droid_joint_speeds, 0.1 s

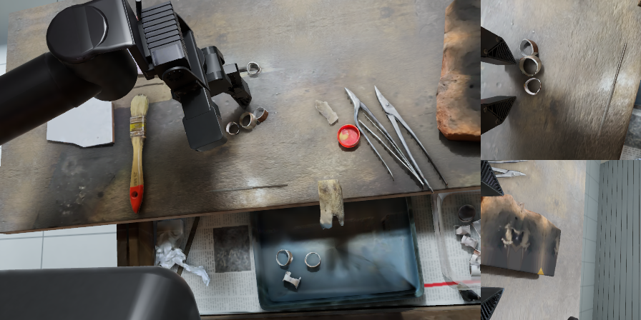R joints 22 -9 -30 -152 8 69 53, 365 -339 145, 76 22 -61, 25 -97 -3, 103. L joints -70 38 -88 -93 -23 -12 -79, 420 106 24, -1 0 -100, -35 94 1, 41. Camera 142 -202 869, 20 31 -93, 6 -95 -30

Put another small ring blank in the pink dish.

[0.00, 0.00, 0.00, 0.00, 0.00, 0.00, 0.00, 0.00, -0.20, -0.43, 0.05, 0.72, 0.16, -0.35, -0.04, 0.60]
